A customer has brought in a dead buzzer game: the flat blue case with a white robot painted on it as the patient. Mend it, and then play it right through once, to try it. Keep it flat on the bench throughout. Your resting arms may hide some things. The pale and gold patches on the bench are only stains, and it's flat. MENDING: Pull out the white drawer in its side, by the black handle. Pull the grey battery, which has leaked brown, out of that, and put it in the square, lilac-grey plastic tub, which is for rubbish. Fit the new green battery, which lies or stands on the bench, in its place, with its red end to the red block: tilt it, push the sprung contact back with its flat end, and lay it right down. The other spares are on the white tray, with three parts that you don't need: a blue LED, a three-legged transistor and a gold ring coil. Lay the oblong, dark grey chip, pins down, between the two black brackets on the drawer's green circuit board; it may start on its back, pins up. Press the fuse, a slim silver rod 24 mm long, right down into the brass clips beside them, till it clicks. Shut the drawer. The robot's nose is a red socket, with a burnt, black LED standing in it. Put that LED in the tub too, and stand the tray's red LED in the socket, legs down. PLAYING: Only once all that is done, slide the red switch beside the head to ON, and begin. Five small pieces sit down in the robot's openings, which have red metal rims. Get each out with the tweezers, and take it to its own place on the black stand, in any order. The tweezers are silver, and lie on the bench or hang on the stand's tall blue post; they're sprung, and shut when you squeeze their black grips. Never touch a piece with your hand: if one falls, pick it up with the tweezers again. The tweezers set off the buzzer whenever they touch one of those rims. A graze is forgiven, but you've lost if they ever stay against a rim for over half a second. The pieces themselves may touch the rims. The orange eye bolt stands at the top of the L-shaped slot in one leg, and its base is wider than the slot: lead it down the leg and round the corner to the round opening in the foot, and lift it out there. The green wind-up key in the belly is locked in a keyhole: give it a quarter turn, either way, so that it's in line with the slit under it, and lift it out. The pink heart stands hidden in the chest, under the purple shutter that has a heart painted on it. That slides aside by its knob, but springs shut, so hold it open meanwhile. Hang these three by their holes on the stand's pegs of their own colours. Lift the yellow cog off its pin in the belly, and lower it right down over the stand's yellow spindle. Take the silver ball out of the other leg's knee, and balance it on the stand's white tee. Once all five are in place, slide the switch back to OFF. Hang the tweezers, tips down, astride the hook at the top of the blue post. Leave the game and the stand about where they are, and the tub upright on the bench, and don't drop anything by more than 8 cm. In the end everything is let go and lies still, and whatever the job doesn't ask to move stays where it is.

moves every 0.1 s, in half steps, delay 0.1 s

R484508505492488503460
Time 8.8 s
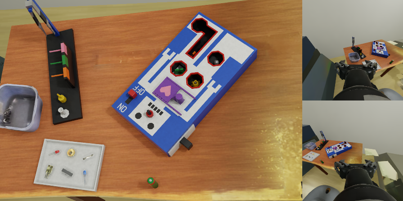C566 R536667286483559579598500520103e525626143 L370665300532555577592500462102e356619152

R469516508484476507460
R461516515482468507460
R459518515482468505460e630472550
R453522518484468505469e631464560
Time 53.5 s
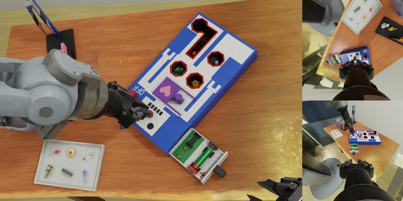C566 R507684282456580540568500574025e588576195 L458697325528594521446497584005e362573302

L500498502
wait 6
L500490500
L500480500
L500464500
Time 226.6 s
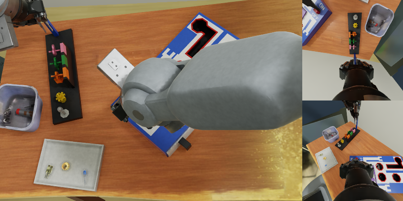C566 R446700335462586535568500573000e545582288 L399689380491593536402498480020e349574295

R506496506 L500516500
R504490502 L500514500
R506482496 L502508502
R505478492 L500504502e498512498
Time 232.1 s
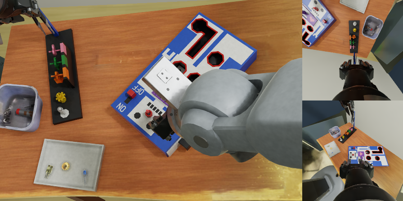C566 R468679318463586535568499573039e567563269 L400672374491593537402498480036e342568290

L505476482
L505472486
Re490486507 L507474489
Re490486507 L503480490
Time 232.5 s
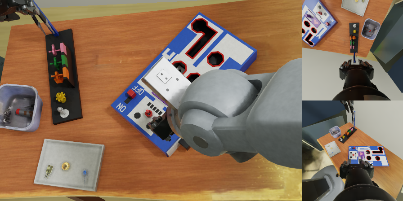C566 R468679318462586535568500573039e567563269 L401667371491593536402498480036e340567289

L503484492
L501486492
L504488494
L504488494
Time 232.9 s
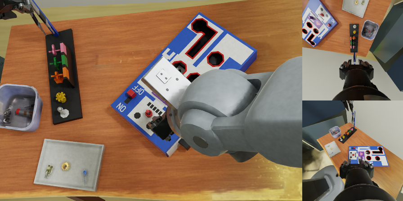C566 R468679318463586535568499574039e566562270 L401664370491593537402498480036e339566288

L502488494
L502490494
L502496496
L502498496
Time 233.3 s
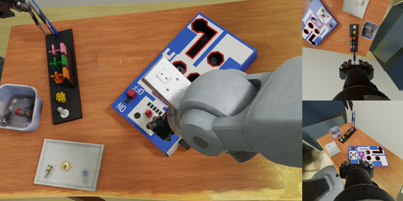C566 R468679318463586535568499573039e566562270 L401663369491593537402498480036e339565288

hold
hold
hold
hold
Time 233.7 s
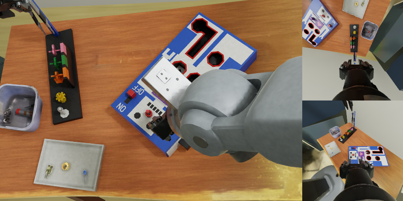C566 R468679318463586535568499574039e566561270 L401663369491593536402498480036e339565287

hold
hold
hold
hold
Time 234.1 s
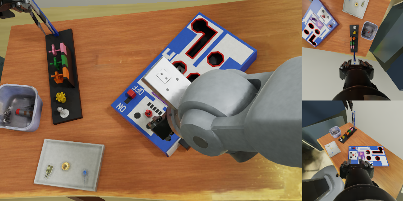C566 R468679318463586535568499574039e566561270 L401663369491593536402498480036e339565287

hold
hold
hold
hold
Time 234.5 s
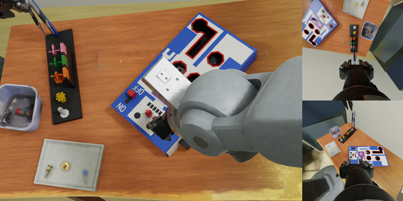C566 R468679318463586535568499574039e566561270 L401663369491593536402498480036e339565287

done
